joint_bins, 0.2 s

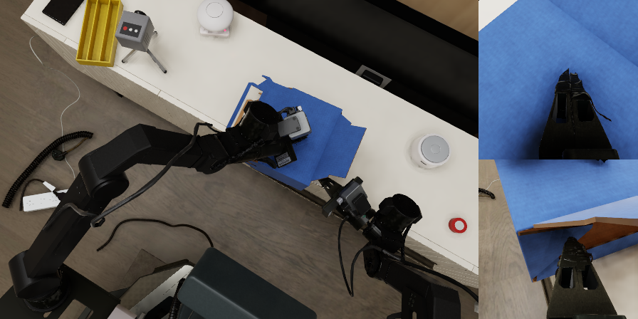R joints 16 122 -68 -45 48 -34, 462 -59 75, 31 92 -24, 95 -31 1, 0. L joints -33 119 -85 -24 -3 20, 512 15 111, 62 -57 -54, -67 -74 0, 0. Camera 277 43 869, 15 9 -98, 51 -86 0

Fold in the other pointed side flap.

122 125 124 140 133 122 0 128 129 127 129 128 128 0
